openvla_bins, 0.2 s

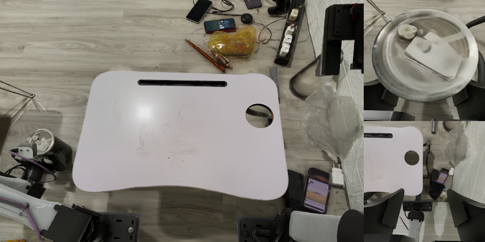R 290 -93 442, 6 -13 99, 100 0 -6, 87. L -479 112 921, 4 -76 64, 100 1 -6, 87. Camera 956, -4 -39 -92

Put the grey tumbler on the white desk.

128 128 128 128 128 128 255 128 127 129 128 128 128 255
